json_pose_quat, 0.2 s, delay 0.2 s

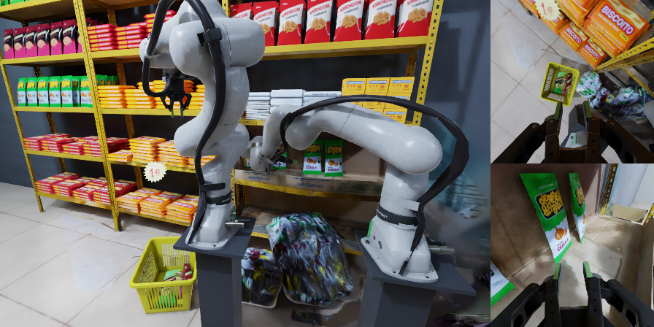R 607 38 639, 47 -83 -30, -85 -52 8, 39. L 241 569 944, 25 17 -95, 62 -79 3, 38. Camera -731 19 1032, 93 22 -29, 23 -97 -1
{"right": {"position": [0.607, 0.038, 0.639], "rotation": [0.317, 0.713, -0.375, 0.499], "gripper": 0.039}, "left": {"position": [0.241, 0.569, 0.944], "rotation": [0.037, -0.934, -0.324, -0.148], "gripper": 0.038}}

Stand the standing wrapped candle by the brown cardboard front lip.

{"right": {"position": [0.551, 0.047, 0.653], "rotation": [0.318, 0.713, -0.375, 0.500], "gripper": 0.038}, "left": {"position": [0.241, 0.569, 0.945]}}
